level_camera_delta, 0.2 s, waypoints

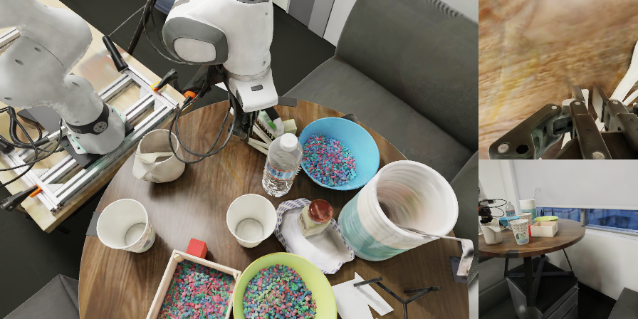R 23 636 388, 3 99 -12, 45 10 89, 17. Camera 651, 1 89 45, 100 -1 0

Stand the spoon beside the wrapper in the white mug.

R497503498499500501484
